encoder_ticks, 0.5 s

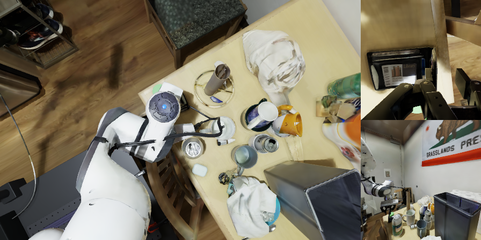R joints -10 17 38 -141 -10 151 -45, 395 252 101, -9 7 -99, -98 17 10, 32. Camera 431 164 938, 2 4 -100, 86 -51 0
1938,2245,2479,444,1934,3771,1535,32

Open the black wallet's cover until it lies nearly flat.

1936,2252,2480,449,1934,3770,1534,32
